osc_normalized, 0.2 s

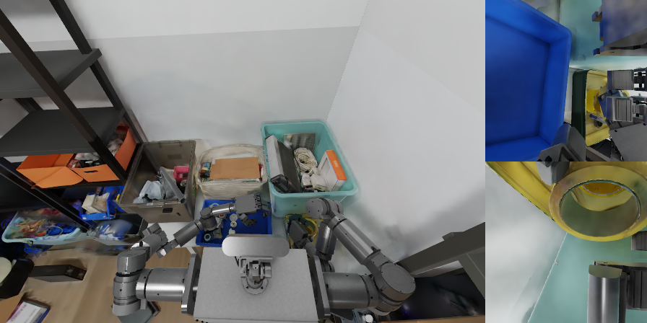R 337 -297 125, 33 -78 -53, -94 -32 -12, 86, tips -58 -49 146, -92 -154 147, -62 -165 144, -6 -90 63. L 362 -38 215, -21 -31 -93, 54 -83 16, 38, tips -57 85 126, -61 127 121, -39 154 127, -11 105 32. Camera -111 8 1214, 66 5 -75, 3 -100 -3

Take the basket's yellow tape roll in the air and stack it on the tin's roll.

[-0.001, -0.001, -0.010, 0.003, 0.002, -0.002, 0.00, 0.000, 0.000, 0.000, 0.000, 0.000, 0.000, 0.000, 0.000, 0.000, 0.000, 0.000, 0.000, 0.000, 0.000, 0.000, 0.000, 0.000, 0.000, 0.35, 0.000, 0.000, 0.000, 0.000, 0.000, 0.000, 0.000, 0.000, 0.000, 0.000, 0.000, 0.000]
